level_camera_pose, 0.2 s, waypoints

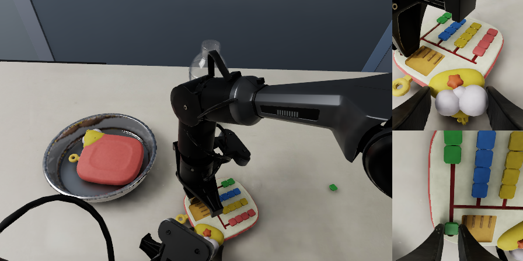R 17 476 266, -2 100 -4, 44 -2 -90, 13. L 35 484 174, 46 51 72, 85 -1 -53, 55. Camera 509, 3 73 68, 100 -4 0
R504619316498600496544498410013 L509621294546551572585499447055

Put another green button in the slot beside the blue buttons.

R506619319499600495545496411000 L509621294546552572585498447014
